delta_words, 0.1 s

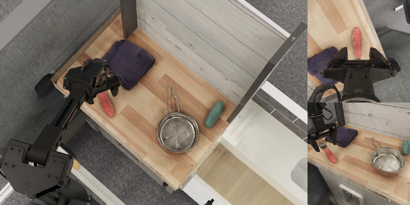R -123 983 284, -2 100 -4, -93 -4 -37, 44. Camera 1037, 0 97 26, 100 0 0

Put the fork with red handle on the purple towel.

R left 2 down 5 tipaway 1 ccw 2 close 1
